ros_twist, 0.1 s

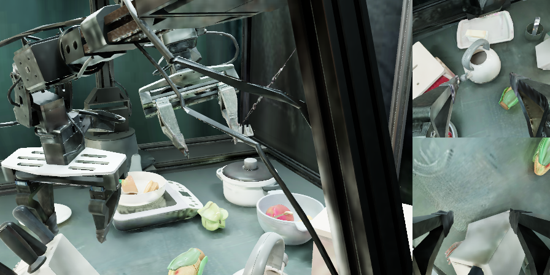R -132 -37 116, 13 14 -98, 80 -59 2, 63. L 57 -27 215, -1 -83 -55, -97 15 -21, 63. Camera -171 -589 405, 36 89 -29, 93 -37 0

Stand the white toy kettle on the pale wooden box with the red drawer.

right_twist: {linear: {x: 0.000, y: 0.000, z: 0.000}, angular: {x: 0.00, y: 0.00, z: 0.00}}
right_gripper: {position: 0.063}
left_twist: {linear: {x: 0.023, y: -0.100, z: -0.050}, angular: {x: 0.27, y: 0.00, z: -0.42}}
left_gripper: {position: 0.063}
